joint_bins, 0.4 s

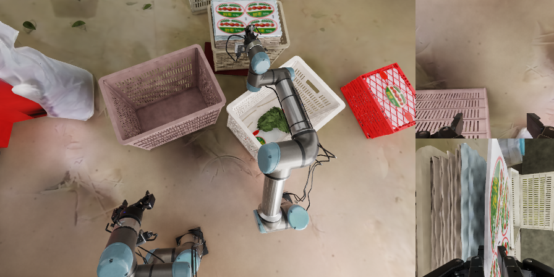R joints 78 -45 56 -166 -94 -268, 975 -384 381, 87 -25 -41, 40 -11 91, 22. L joints 73 -126 113 -103 -81 -16, 372 361 420, 46 2 -89, -3 100 1, 88. Camera 354 81 1186, 19 -9 -98, -35 -94 2

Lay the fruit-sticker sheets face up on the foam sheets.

128 116 144 124 128 128 62 128 128 128 128 128 128 255
